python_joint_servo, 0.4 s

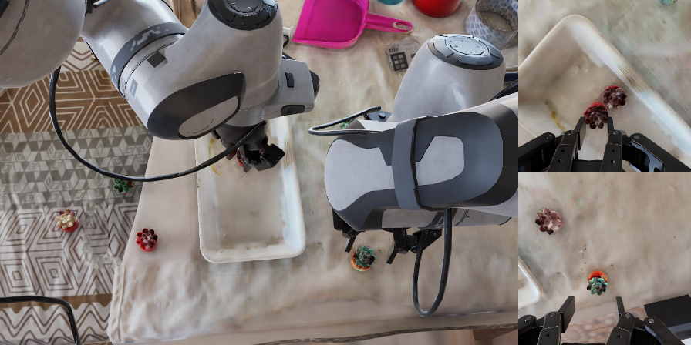R joints 11 -11 8 -171 22 145 20, 235 -194 64, -25 10 -96, -37 -93 0, 54. L joints -3 26 -34 -132 29 150 -17, 398 -27 36, -1 1 -100, -69 -72 0, 29. Camera 17 -6 849, 40 -5 -92, -8 -100 2
right.servo_j([0.196, -0.194, 0.139, -2.979, 0.380, 2.539, 0.353])
right.gripper.move(0.054)
left.servo_j([-0.048, 0.449, -0.594, -2.304, 0.513, 2.613, -0.299])
left.gripper.move(0.029)

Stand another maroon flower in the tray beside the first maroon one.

right.servo_j([0.211, -0.051, 0.152, -2.964, 0.445, 2.666, 0.307])
left.servo_j([-0.056, 0.458, -0.587, -2.300, 0.519, 2.629, -0.313])
left.gripper.move(0.017)
